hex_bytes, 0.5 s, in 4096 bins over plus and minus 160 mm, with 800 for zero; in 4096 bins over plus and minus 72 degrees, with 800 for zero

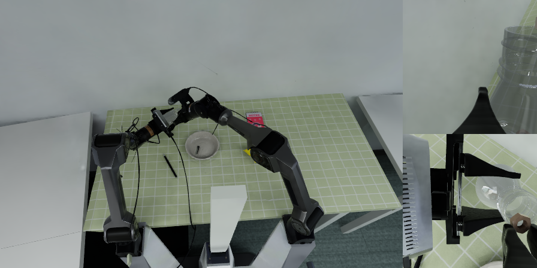R -102 777 629, -45 77 45, 71 1 70, 15. L -142 827 672, 70 11 70, 53 58 -62, 49. Camera 930, -2 82 56, 100 3 0

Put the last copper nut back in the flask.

7FE8008098057FB7FCE5A7F38047FC7F97FE7FC8EA
